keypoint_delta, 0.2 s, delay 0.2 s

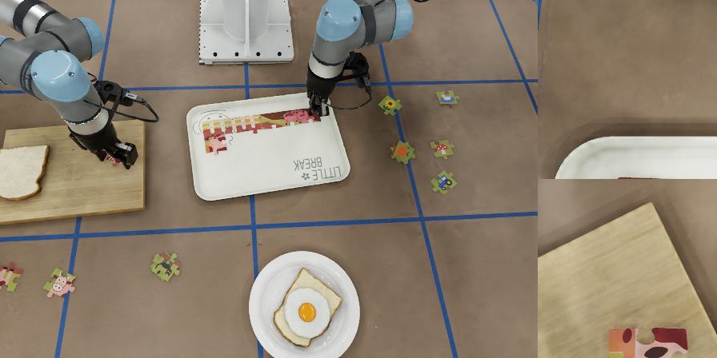R -319 799 401, -1 100 0, 95 1 -31, 63. L 159 811 563, 0 100 0, 19 0 -98, 0. Camera 828, 5 91 41, 100 -5 0

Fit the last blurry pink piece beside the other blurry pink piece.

R500501501506500498495500500 L502501500500500500500500500
